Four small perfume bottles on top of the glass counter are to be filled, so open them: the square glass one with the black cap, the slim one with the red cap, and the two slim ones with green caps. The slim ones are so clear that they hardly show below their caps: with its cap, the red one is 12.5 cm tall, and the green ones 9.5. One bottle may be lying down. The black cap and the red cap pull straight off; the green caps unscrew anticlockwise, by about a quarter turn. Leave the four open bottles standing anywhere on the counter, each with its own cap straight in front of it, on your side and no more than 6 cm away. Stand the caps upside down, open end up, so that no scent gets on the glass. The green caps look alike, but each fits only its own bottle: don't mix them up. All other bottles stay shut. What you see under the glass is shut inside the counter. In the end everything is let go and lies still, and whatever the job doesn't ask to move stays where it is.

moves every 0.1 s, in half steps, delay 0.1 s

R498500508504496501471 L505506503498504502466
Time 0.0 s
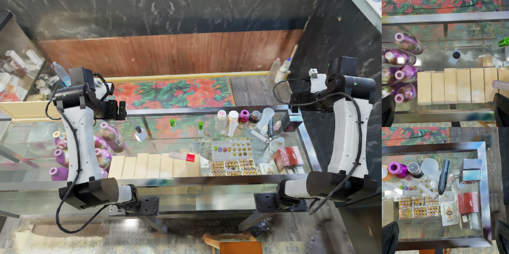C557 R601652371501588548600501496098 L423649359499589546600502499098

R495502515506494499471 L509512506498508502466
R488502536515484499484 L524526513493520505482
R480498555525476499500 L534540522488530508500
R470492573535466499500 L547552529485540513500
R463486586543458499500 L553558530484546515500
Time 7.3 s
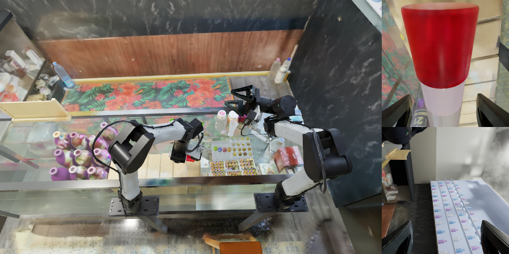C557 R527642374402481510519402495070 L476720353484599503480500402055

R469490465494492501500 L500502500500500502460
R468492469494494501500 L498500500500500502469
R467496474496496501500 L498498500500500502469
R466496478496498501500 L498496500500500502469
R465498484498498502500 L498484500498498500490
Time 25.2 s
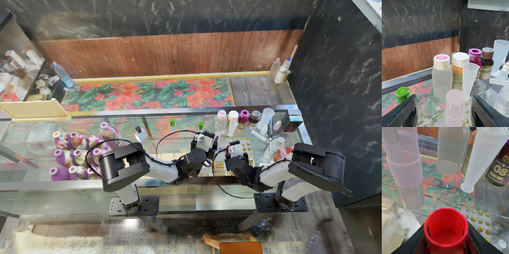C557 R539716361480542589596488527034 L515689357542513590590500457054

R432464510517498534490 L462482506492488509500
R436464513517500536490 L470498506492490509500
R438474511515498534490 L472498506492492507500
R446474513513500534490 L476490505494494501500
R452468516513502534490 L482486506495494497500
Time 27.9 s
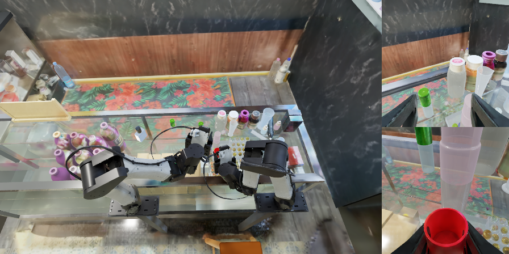C557 R526722362471532590595500531034 L509684358535518592593503464054

R502494498502500500521 L483476523509504498500
R503484497 L477468530513508499500
R508470483503496505500 L472458535518512502500
R510456472503494505500 L468454534523516505500
R511436459505490507500 L465454529527518510500
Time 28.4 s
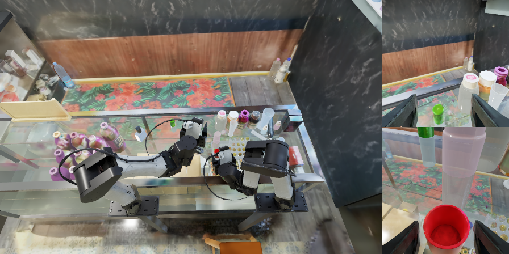C557 R526723360469535589594498533056 L503676365532511594595501468054

R507430457505488507500 L468454526530520513500
R495444468503490505500 L470450518534520515500
R485460484502492500500 L470448514537518518500
R462478506503494497500 L468446507540516521500
R436478521502494500500 L467444503544516524500
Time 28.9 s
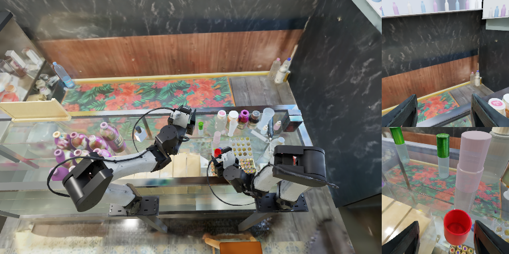C557 R524713354461533586591501541056 L491665375533495594594511467054

R417470535505494505500 L462442494547514527500
R415476541505492503500 L461440490549512529500
R422482547506494501500 L461442481551510531500
R422482547508492502500 L462444477550508533500
R420478550508492502500 L462450469549506537500
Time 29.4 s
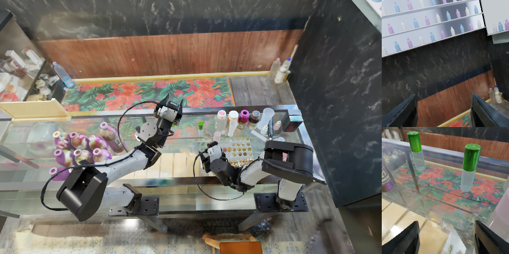C557 R509711360456534583589503545056 L478653379534474590592530474054

R419478552510492502500 L462454465548504541500
R421476554509492504500 L462460459548502543500
R423480555509492504500 L464468457548500545500
R426482558510492502500 L465478456545500547500
R430482561512492503500 L468484456541500546500
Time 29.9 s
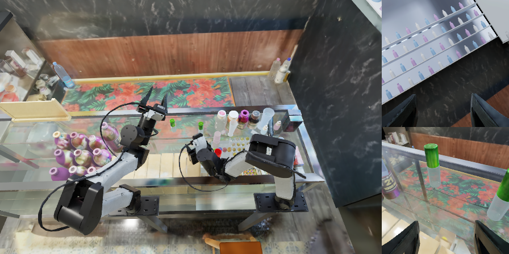C557 R493710369452532582587503550056 L464641376535456582585553492054

R451484545512494503500 L487496464529502537500
R459486540512494503500 L493502464525504534500
R461486539510494502500 L495510468521502533500
R456482542511494504500 L486514472520498533500
R468480536511496504500 L495516476514502528500
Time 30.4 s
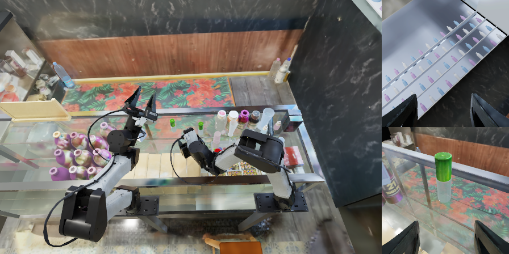C557 R483711377449531580585502553056 L455635372540447575574567509054

R475486529509498504500 L500518480511504525500
R478488526509498504500 L501524484508504522500
R478486528509500504500 L501526486506502520500
R482486529509500504500 L501526486506502518500
R484486527511500504500 L501526488504502517500
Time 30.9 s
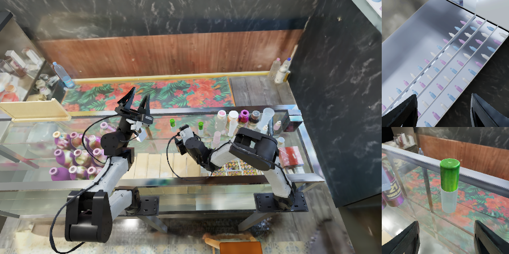C557 R479712381447531579583502555056 L451632370544444570566573517054

R487486524509500504500 L502528490503502515500
R487488522509500504500 L502528492501500515500
R487484522511502506500 L502530492501500515500
R489482520511502506500 L503530495499500512500
R492482517509502506500 L506532499496502509500
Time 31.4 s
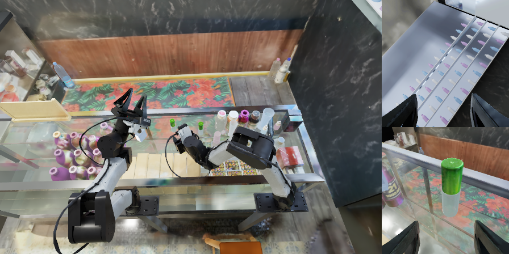C557 R477714383447531579583501556056 L448631368546443568560576524054

R494476517511502506500 L510534502494504507500
R494474517510502508500 L508534502493504505500
R494474517510502508500 L507534504493502505500
R493474515510502508500 L507536506493502505500
R493474513510502508500 L505530505493502505500
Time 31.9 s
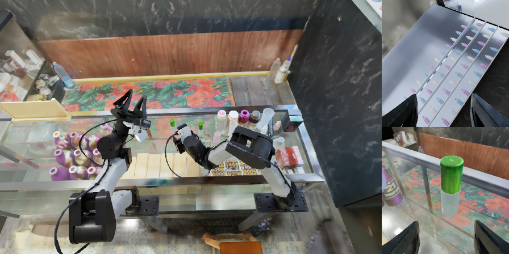C557 R477714384447531579583501556056 L449632367547443567560577523054

R494476509509502508500 L503520505
R497480505507502508500 L501512504
R499488504503502505500 L501508506
R502494502 L499504504
R503498503
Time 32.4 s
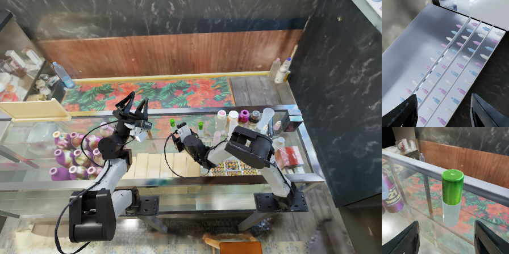C557 R476711385446526580583501556056 L449635367549446568558578521054

R503500503
R503502503
hold
hold
hold
hold
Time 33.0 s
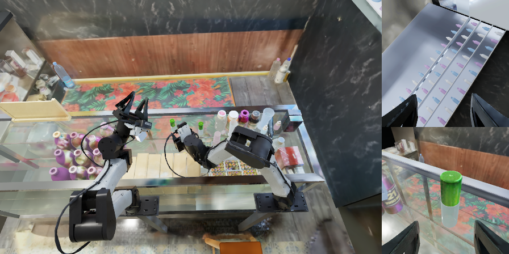C557 R476711385446526580583502555056 L449635368549446568558579521054

R499504506 L509500498500502500500
R497508512 L515500495500506500500
R490518527500502498500 L537500488500516500500
R486528538498504498500 L555500481500524500500
R478534544 L574500469500532500500
R478536546499502496500 L581500464500536500500
R480534537 L583500459500540498500
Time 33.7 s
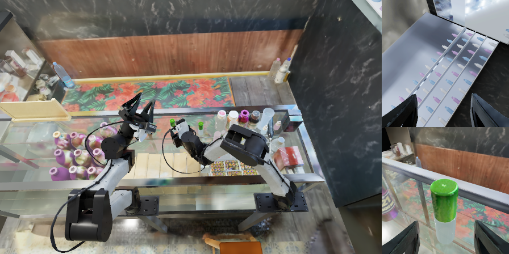C557 R473713393449523583585503552056 L457635365557446562560579514054

R482536527495500493500 L580500454498540498500
R488532510495498493500 L567500457498536498500
R492526500495496493500 L556498459497532497500
R497524495495496493500 L537498471497522497500
R497520493495496493500 L525500481497516497500
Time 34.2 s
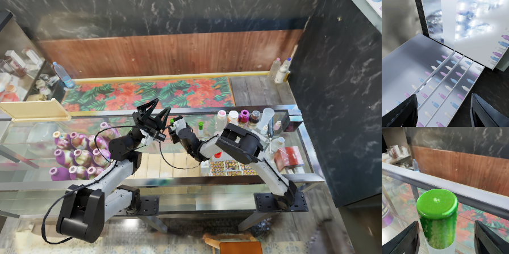C557 R471715398450522584586503550056 L471635359569445548561579502054

R497520493495496493500 L513498488497510497500
R497520493495496493500 L510500492497510497500
R497518493495496493500 L508500493495508497500
R497514495497496495500 L508500493495508497500
R497508495 L508500493495508497500
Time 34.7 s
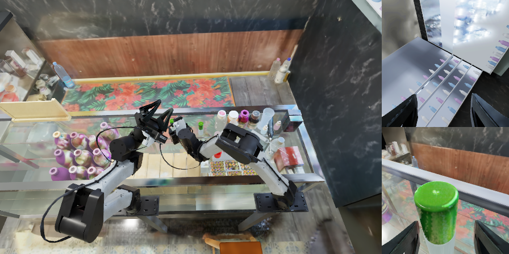C557 R471717398451525583586502550056 L472635358570445546561579501054

R497504497 L508500493495508497500
R497500497500498500460 L505500495496506499500
R498498500500498500460 L503500497
R498498500500500500462
R500498500500500500475
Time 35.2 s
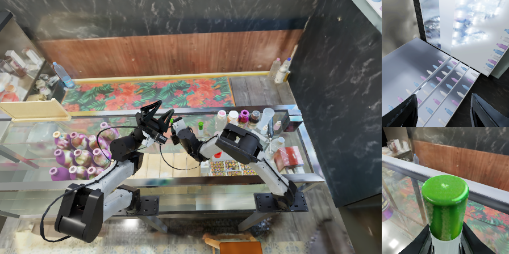C557 R470718398450526582586501552026 L473635357571446545562578497054

R500498500500500500475
R500496498500500500475
R504484493
R507472487500500502490
R507448479494496509490 L501502504
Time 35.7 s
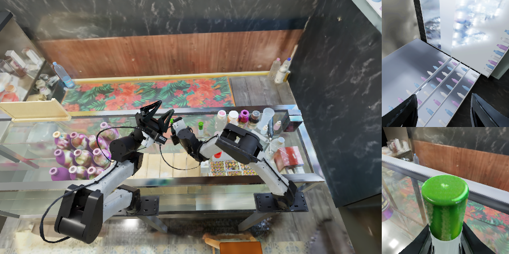C557 R470718398450526582586501552026 L473634357571445544562578498054

R506424473490494516490
R500396473485488530490
R489372477482486543490
R489394483486488538490
R493400484481486539490
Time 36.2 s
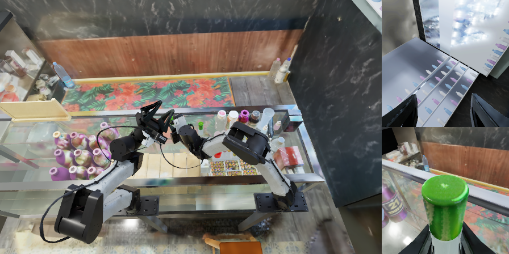C557 R469708394443526578582512556026 L473635357571446545562579497054

R497404487477484540490
R503420488478488534490
R501402486477486538490
R499388484476482544490
R499406484480486537490
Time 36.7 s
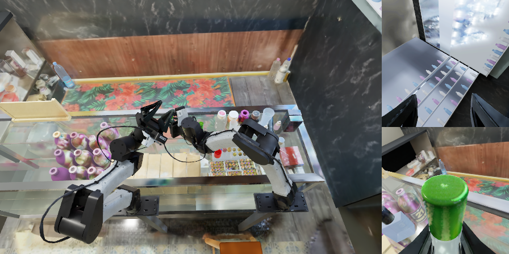C557 R467698393433525570574533559026 L473635357571446545562579496054

R503392486479484539490
R501384484475480542490
R504368482469476547490
R506350483469474551490
R504340480468472552490
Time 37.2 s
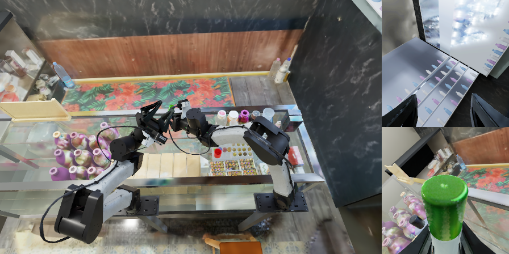C557 R467687392422523558560555558026 L473635357571446545562579496054

R505338477469470551490
R508344471465468548490
R513350466464466545490
R519352461463464541490
R521354458463462541490
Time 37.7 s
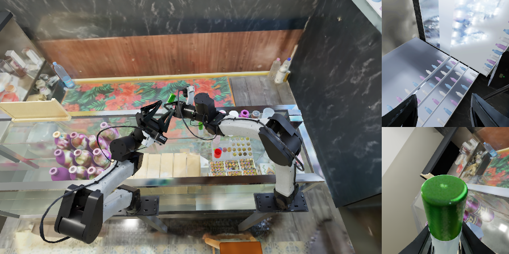C557 R467669391410515542536579549026 L473635357571446545562579496054

R525354450463460537490
R528358447464460535490
R532362439463458531490
R535364434463456529490
R538368426462456526490
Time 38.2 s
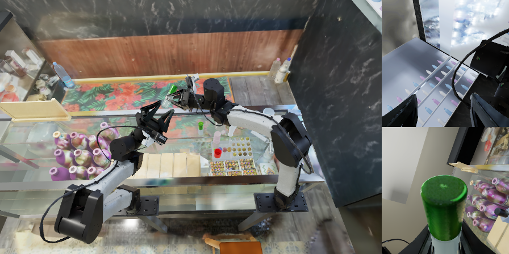C557 R470653386402506520513594531026 L473635357571446545562579497054

R542374421462454523490
R543380413463454519490
R545384407464454515490
R545394397465454511490
R543402397468456507490
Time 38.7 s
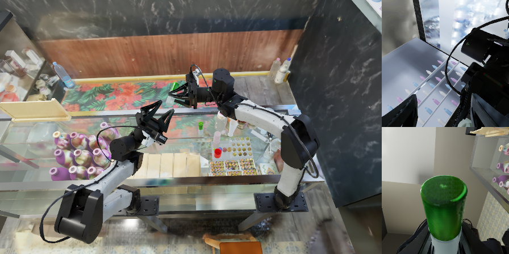C557 R474640375400499495499600507026 L473635357571446545562579497054

R537418416476466507490
R533430423481470504490
R529438431485474503490
R527440432489476504490
R527440434491480504490
